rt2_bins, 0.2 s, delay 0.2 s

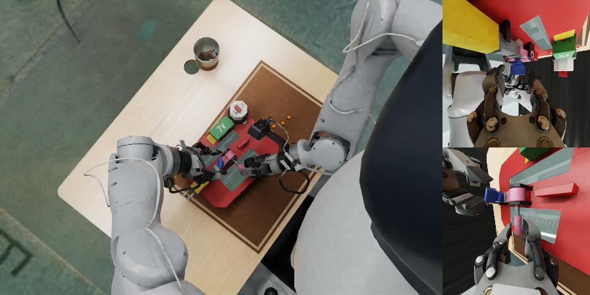R 240 -28 88, 56 60 -57, -8 -64 -76, 21. L 308 4 134, -54 -49 -68, 69 -72 -2, 43. Camera 224 105 1109, 10 -14 -98, -80 -60 0

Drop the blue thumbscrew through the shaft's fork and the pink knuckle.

0 128 128 128 128 128 128 212 128 127 129 143 122 147 163
